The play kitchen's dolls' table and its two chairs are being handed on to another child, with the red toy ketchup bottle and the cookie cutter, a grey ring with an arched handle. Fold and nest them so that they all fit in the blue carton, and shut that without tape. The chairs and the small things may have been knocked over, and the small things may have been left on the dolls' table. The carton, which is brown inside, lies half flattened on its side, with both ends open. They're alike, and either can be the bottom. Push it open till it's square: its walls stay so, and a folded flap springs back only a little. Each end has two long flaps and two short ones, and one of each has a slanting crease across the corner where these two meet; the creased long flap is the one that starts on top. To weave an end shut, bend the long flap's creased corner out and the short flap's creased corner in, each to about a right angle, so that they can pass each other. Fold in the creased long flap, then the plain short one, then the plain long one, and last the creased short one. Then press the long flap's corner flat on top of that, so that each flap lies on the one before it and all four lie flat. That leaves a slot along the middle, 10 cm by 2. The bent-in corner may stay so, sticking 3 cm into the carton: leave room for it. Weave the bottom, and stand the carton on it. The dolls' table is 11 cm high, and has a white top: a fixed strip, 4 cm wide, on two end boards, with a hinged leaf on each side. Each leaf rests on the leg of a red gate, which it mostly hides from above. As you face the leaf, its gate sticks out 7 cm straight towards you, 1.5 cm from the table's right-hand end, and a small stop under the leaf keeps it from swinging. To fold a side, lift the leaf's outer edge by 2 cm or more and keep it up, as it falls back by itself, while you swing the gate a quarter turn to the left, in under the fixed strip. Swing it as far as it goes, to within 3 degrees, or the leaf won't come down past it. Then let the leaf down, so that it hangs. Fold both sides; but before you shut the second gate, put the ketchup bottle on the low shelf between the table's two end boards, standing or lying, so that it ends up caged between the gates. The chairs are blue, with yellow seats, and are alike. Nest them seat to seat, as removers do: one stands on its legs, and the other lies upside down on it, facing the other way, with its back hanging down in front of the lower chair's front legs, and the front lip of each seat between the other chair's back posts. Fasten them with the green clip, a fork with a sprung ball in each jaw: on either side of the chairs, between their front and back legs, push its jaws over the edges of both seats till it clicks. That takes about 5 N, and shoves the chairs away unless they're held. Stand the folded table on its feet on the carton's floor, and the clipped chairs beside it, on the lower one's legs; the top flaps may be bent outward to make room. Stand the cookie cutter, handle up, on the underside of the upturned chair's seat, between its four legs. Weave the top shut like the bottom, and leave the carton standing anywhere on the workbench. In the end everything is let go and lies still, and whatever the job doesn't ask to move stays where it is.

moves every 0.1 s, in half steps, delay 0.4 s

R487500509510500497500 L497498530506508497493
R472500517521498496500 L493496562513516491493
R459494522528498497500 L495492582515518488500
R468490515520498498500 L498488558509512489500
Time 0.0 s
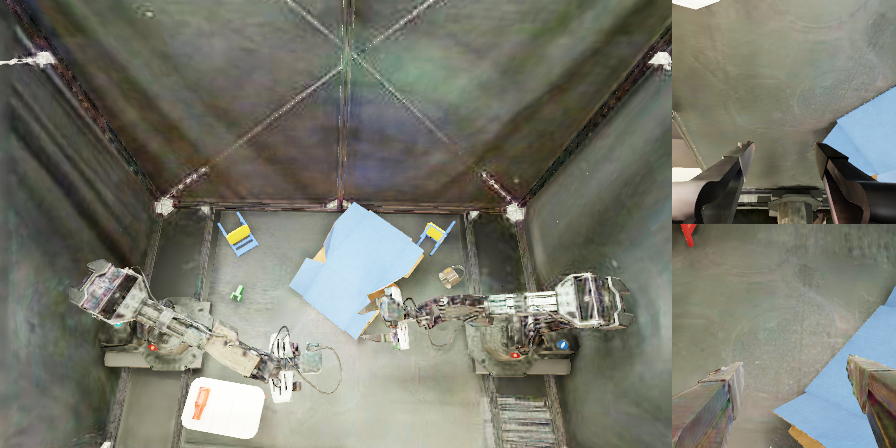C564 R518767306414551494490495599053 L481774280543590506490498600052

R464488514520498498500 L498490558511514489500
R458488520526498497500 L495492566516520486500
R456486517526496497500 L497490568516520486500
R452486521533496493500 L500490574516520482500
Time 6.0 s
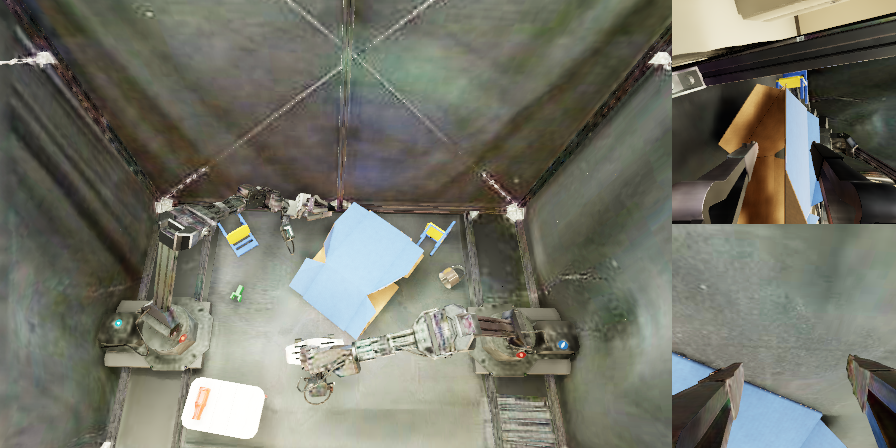C564 R489801302497594534401501489053 L501781396595529491526406479046

R498490500
R498496500
hold
hold
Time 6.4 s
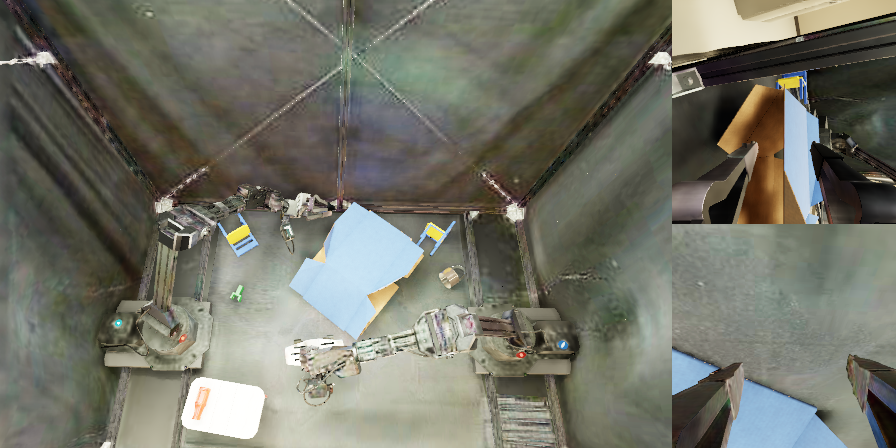C564 R488799301495594534401499488053 L501780396595529491526406479046

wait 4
L526508497
L549514493
L547520489500500502500
L548528485
L541528490
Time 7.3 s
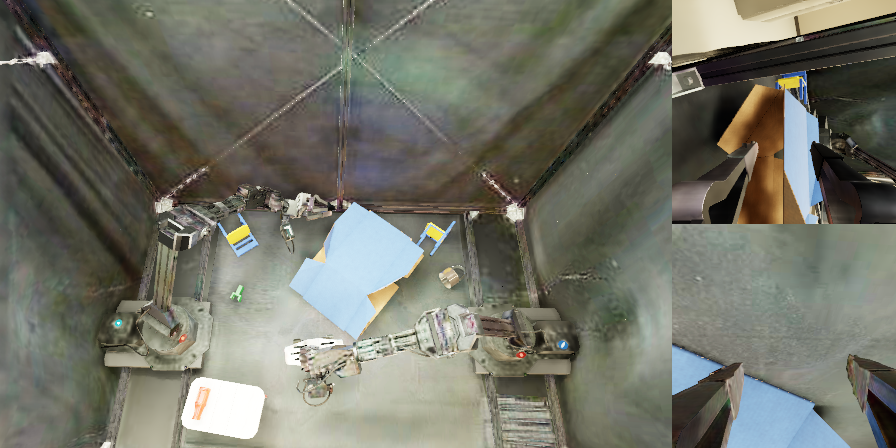C564 R488798301495594534401499488053 L502780397595528491526406479046

L537528494
L525522495
L523524492
L521524494
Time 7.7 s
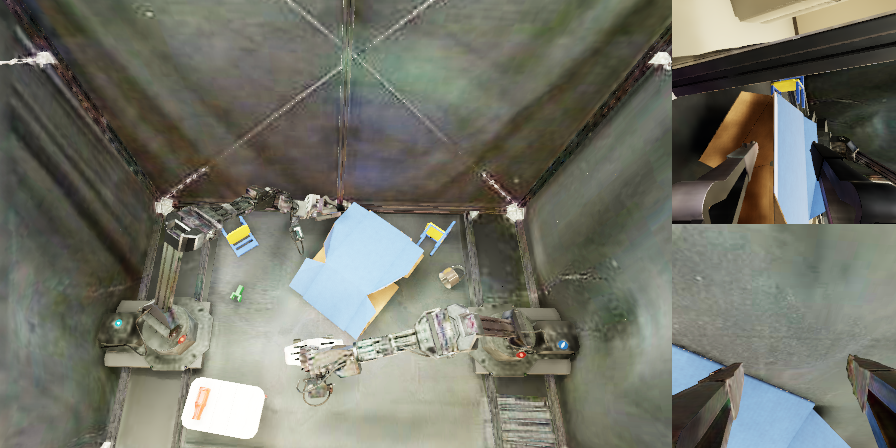C564 R488798301495594534401499488053 L509780396596528492526406477046

L523522492
L521522492
L521520494
L519522494
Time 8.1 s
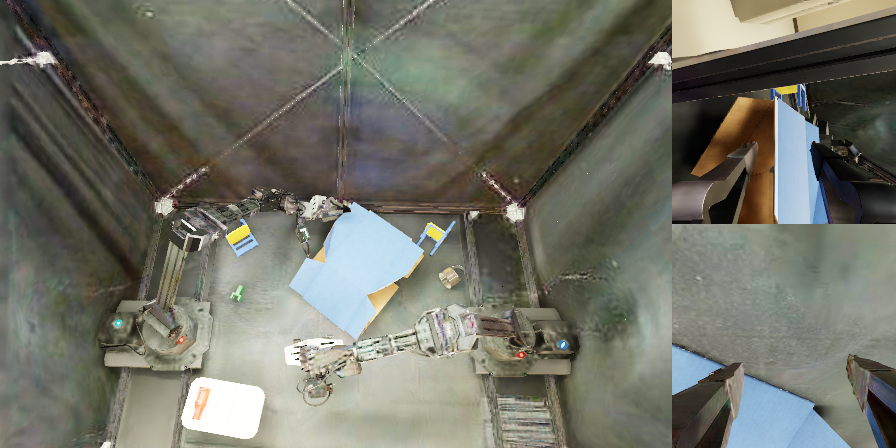C564 R488798301495594534401499488053 L513782396596528492526406478046

L517520494
L511520493
L509518493
L505518494
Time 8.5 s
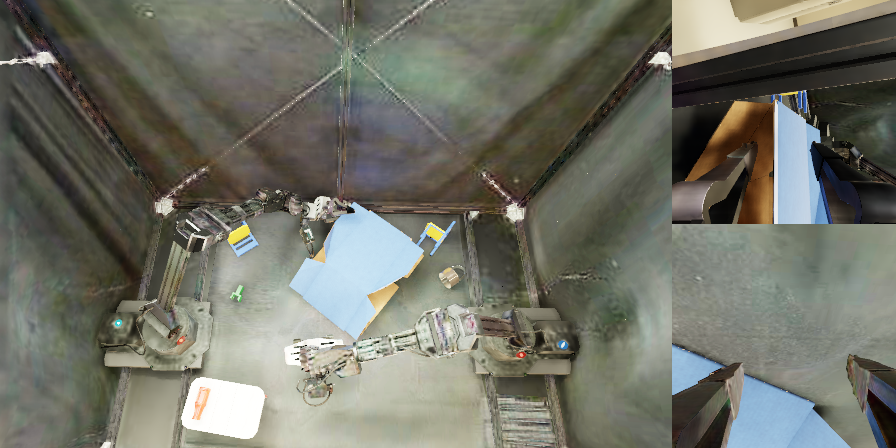C564 R488798301495594534401499488053 L516782396596528492526406478046

L504516496
L503518494
L505518492
L505512494
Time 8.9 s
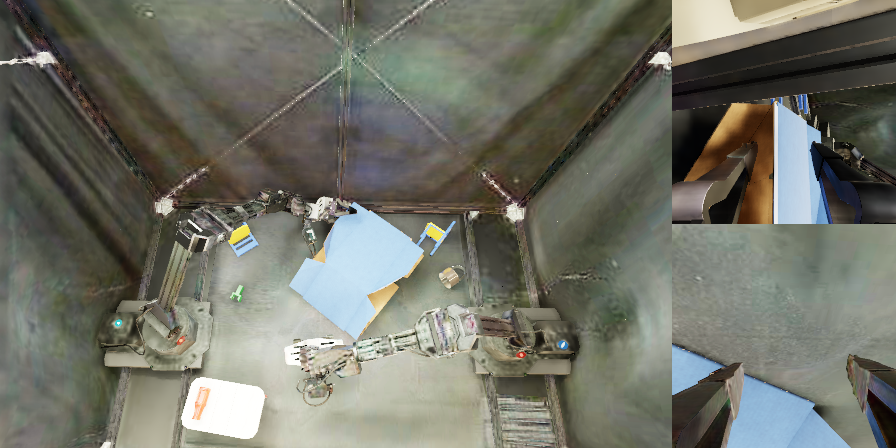C564 R488798301495594534401499488053 L518783395596528492526406478046

L502508498
hold
hold
hold
L498498502500500500460
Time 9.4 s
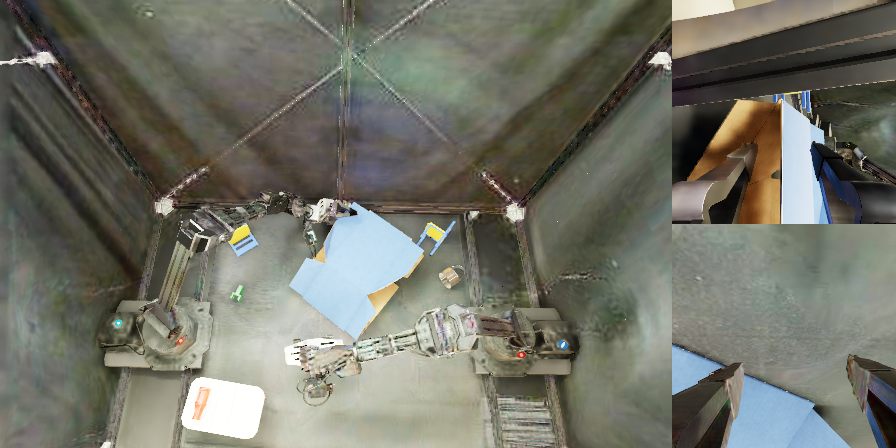C564 R488798301495594534401499488053 L518785395595529492526406478046

L498500502500500500460
L500500500500500500469
L500502498500500500489
hold
hold
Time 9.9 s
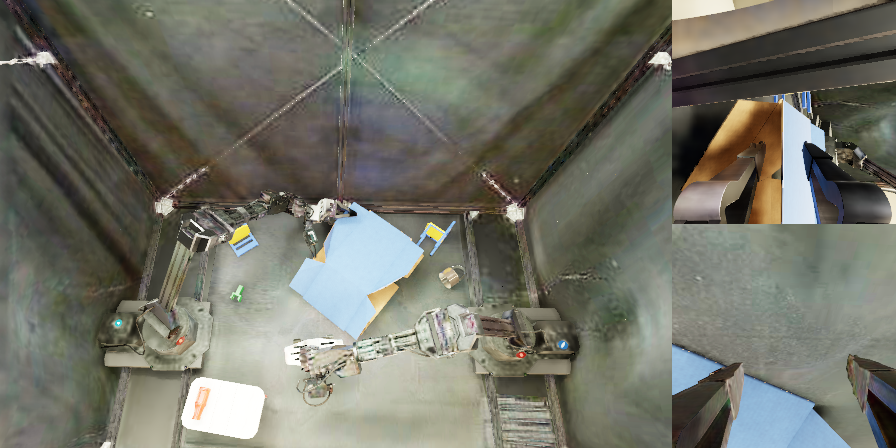C564 R488798301495594534401499488053 L518785395595529491526406478021

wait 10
L489492493500496500498
L477482488500492500498
L454478483500482500498
L435478483500474498498
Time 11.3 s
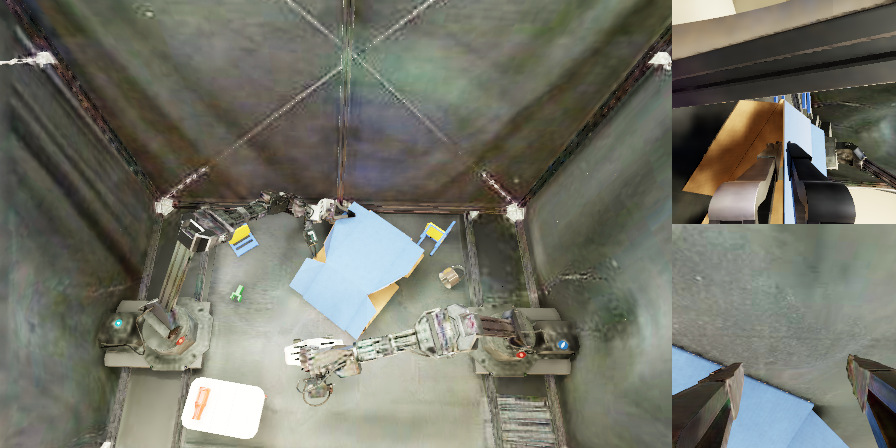C564 R488798301495594534401499488053 L518785395595529492526406478003

L425480482500470498498
L421484486500466498498
L419486485498466498498
L417488483498466500498
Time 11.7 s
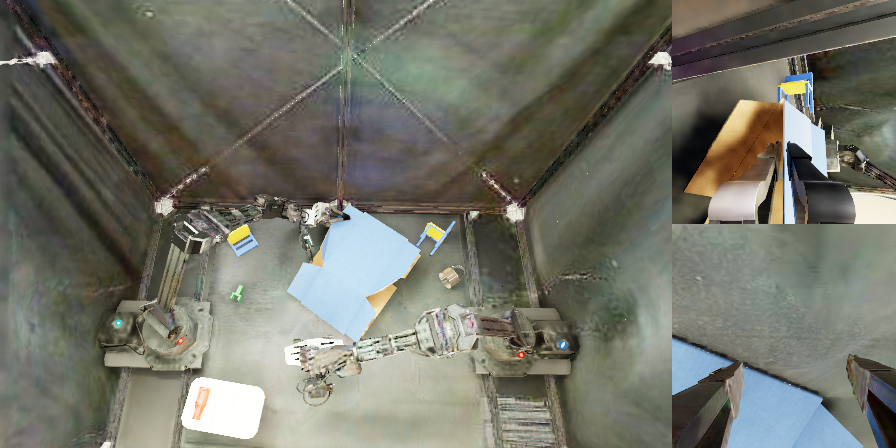C564 R488798301495594534401499488053 L513785392595530498529406480003

L420488481498468498498
L420490481498468498498
L418494481498466498498
L418494479498468498498
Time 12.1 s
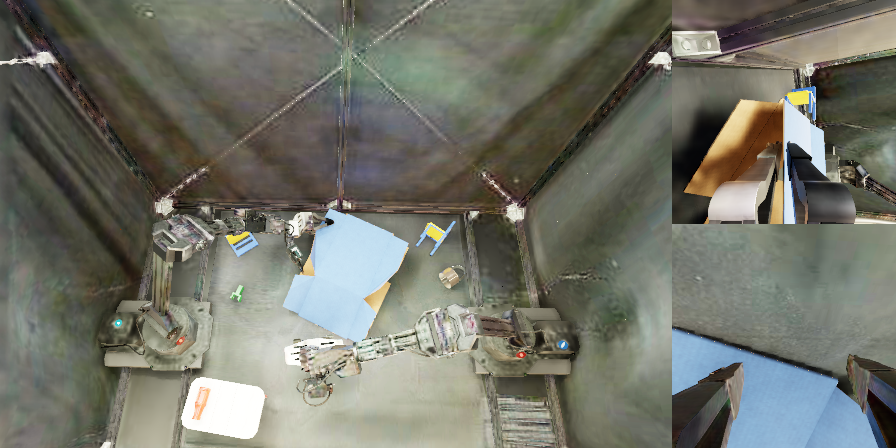C564 R488798301495594534401499488053 L500784388594530516532406485003

L420496475498468498498
L422496476498470498498
L427498472498470498498
L434500475498474498498
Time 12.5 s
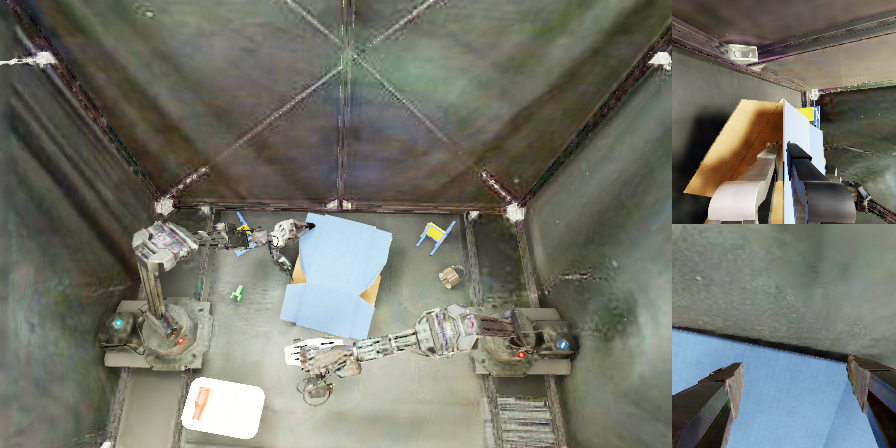C564 R488798301495594534401499488053 L485784385589530535535407492003

L452498479498482498498
L459500484498486498498
L463502486500488500498
L471502485500490500498
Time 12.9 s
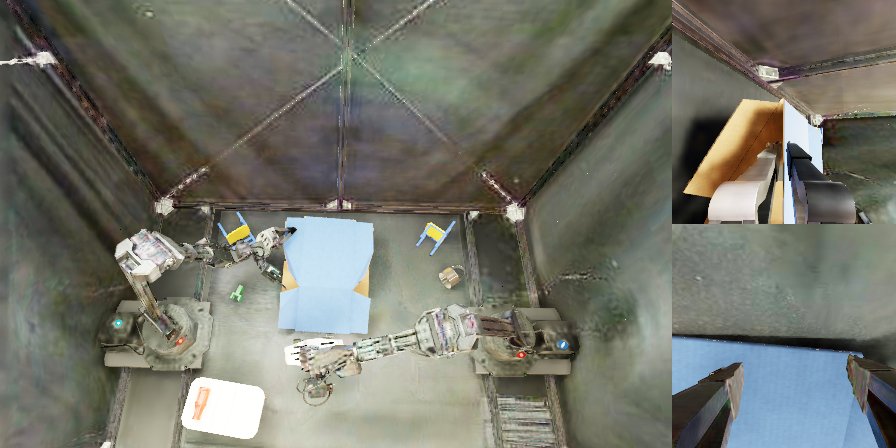C564 R488798301495594534401499488053 L471783382581530551535406499003

L475504485500492500498
L485504486
L489506491500496500498
L491510491
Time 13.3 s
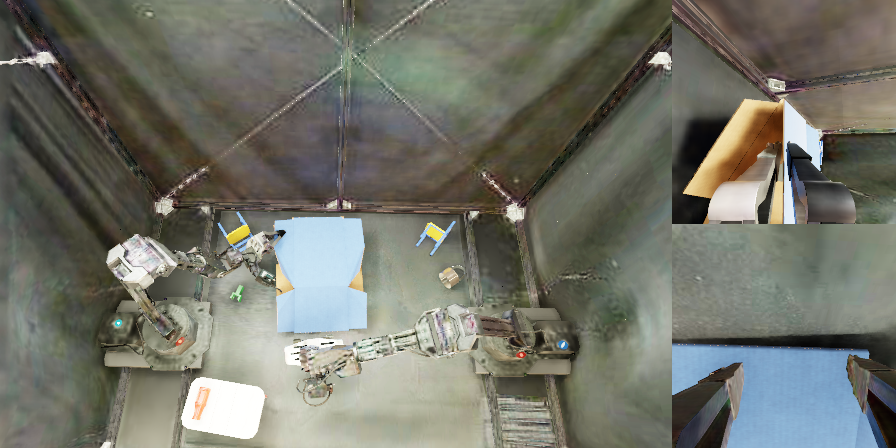C564 R488798301495594534401499488053 L464783380575529559534406502003

L489516489498498500498
L489518491498498500498
L489520491
L495516489
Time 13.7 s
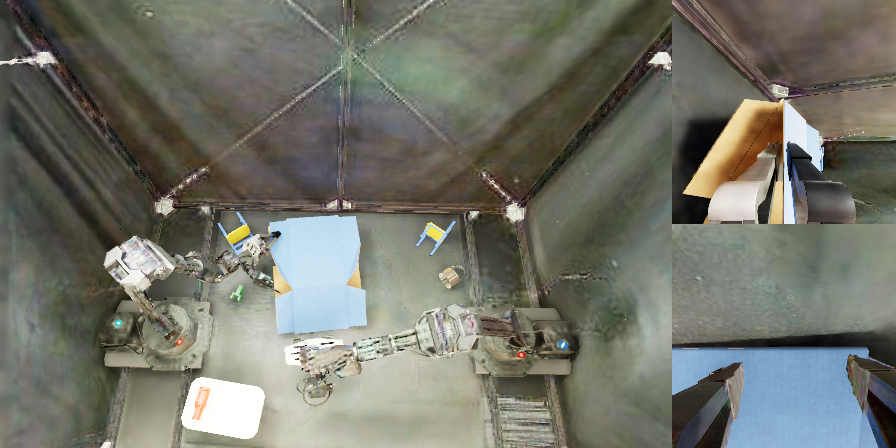C564 R488798301495594534401499488053 L461783379573529562534406503003

L497514492
L497514492
L499514492
L499514492
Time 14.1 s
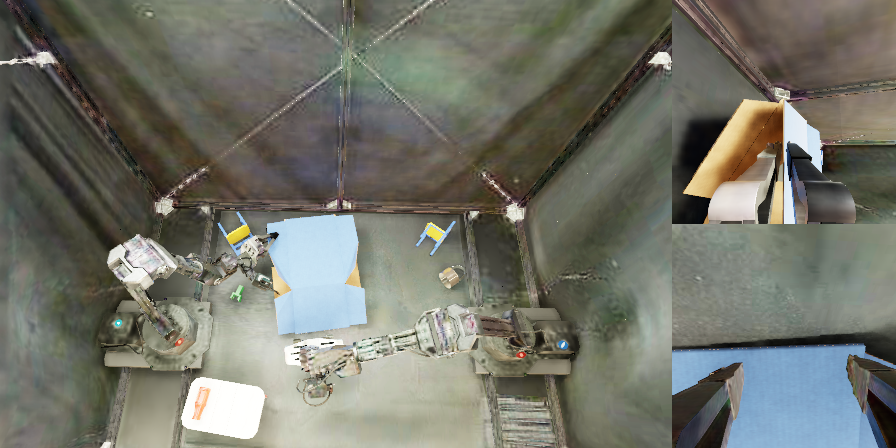C564 R488798301495594534401499488053 L459784379572527564533406504003

L499514492
L499510494
L501506494
L500502496
hold
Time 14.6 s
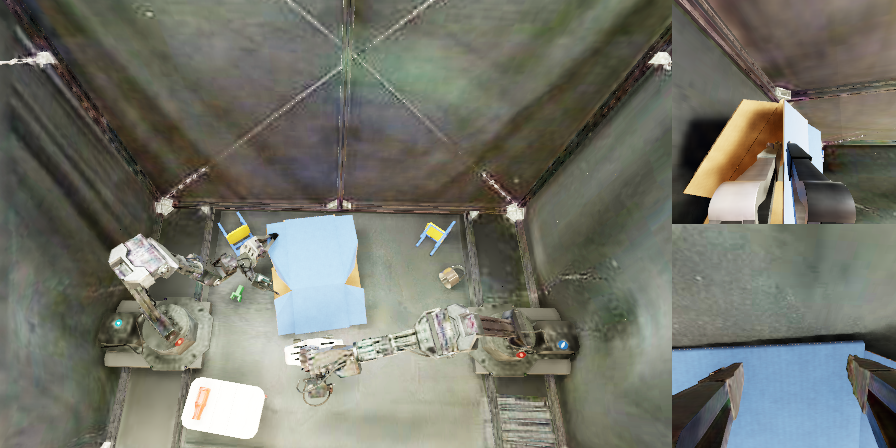C564 R488798301495594534401499488053 L459784378572528564533406504003

hold
R503520510500498498500
R506538521
R511552529
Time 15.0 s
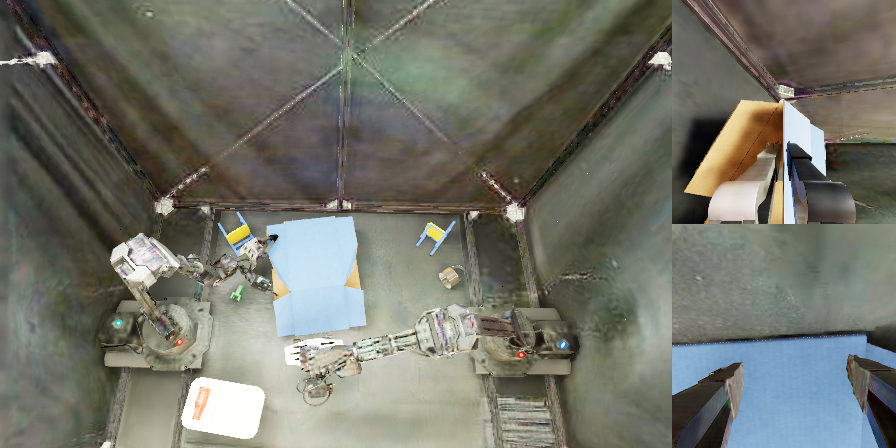C564 R488798301495594534401499488053 L459785378572529563534406504003

R512560535500498496500
R513554534
R511548529
R510534519 L503480486
R509526513 L505464468
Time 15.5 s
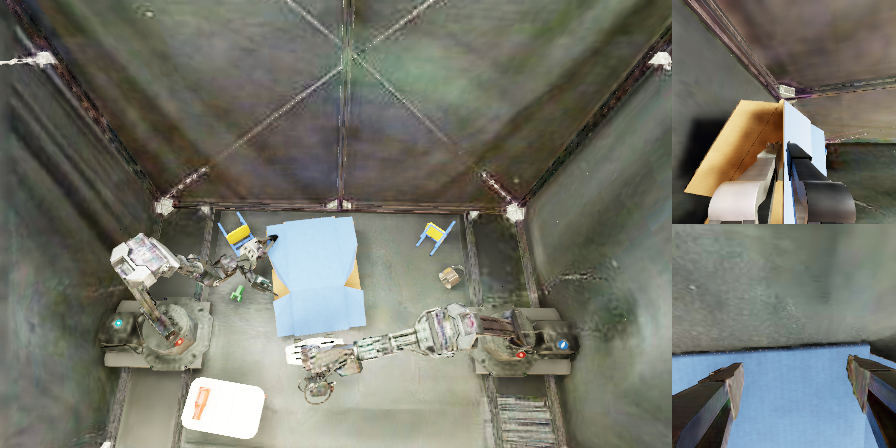C564 R488802303493594533401497486053 L459786377572529563534406505003

R509520509 L509454455
R509518507 L507456450
R509518509 L508462445
R511516511 L511468439
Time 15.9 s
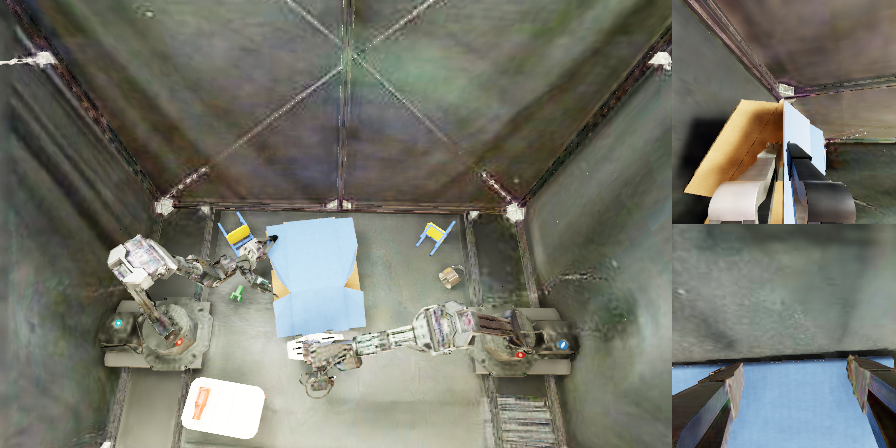C564 R488806306493594533401497486053 L459784376572529563534406505003

R507512509 L513476433
R505510511 L513482435
R503506512 L513490451
R501500512 L508498459
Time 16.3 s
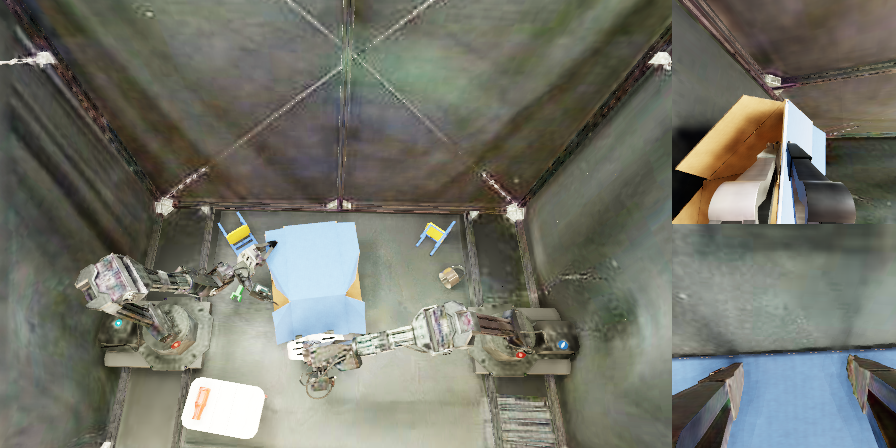C564 R488807306493594533401498486053 L460776368571528564534406504003

R499498510 L506502462
R499498510 L508502461
R499498510 L510502467
R499496508 L507504477
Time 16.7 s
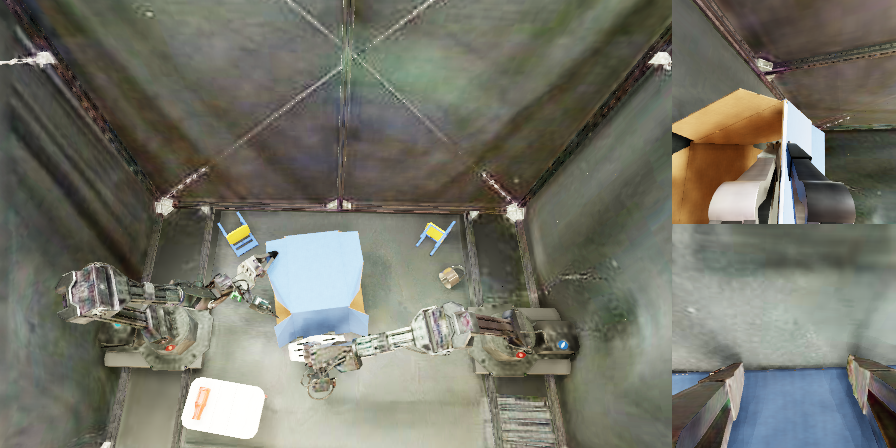C564 R489809305495594533401500485053 L461772358572528564532405505002

R499498506 L506504481
L506506481
R500498496 L506508479
R500498496 L506508479
